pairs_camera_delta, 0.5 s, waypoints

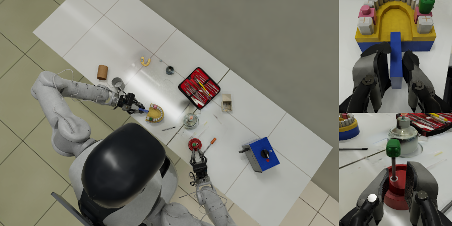R 143 198 1271, -21 -96 19, 98 -21 4, 19. L -155 -16 1346, 92 34 20, -30 93 -19, 13. Camera 1348, 0 -19 -98

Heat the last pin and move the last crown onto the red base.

R: position x=-31 y=+23 z=+0 rotation rx=-22.8 ry=-7.7 rz=+16.1 grip=+5 | L: position x=+0 y=+0 z=+0 rotation rx=+0.1 ry=+0.1 rz=+0.1 grip=-13
